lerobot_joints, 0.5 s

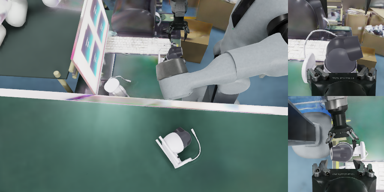R joints -120 -57 63 127 78 -40 -21, 269 -143 181, -10 9 -99, 99 -2 -11, 71. L joints 168 72 -59 -102 -69 -30 -17, 274 -138 45, 8 -88 -46, -99 -10 2, 87. Camera 399 600 947, 3 -46 -89, -100 -7 0
{"right_j1.pos": -119.6, "right_j2.pos": -57.0, "right_j3.pos": 62.8, "right_j4.pos": 127.0, "right_j5.pos": 77.7, "right_j6.pos": -39.7, "right_j7.pos": -20.8, "right_grip.pos": 70, "left_j1.pos": 168.2, "left_j2.pos": 72.3, "left_j3.pos": -59.0, "left_j4.pos": -101.5, "left_j5.pos": -68.7, "left_j6.pos": -30.4, "left_j7.pos": -16.9, "left_grip.pos": 85}

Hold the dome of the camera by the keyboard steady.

{"right_j1.pos": -121.1, "right_j2.pos": -65.9, "right_j3.pos": 58.7, "right_j4.pos": 126.3, "right_j5.pos": 84.0, "right_j6.pos": -33.9, "right_j7.pos": -13.7, "right_grip.pos": 69, "left_j1.pos": 168.2, "left_j2.pos": 72.3, "left_j3.pos": -59.0, "left_j4.pos": -101.5, "left_j5.pos": -68.7, "left_j6.pos": -30.4, "left_j7.pos": -16.9, "left_grip.pos": 68}
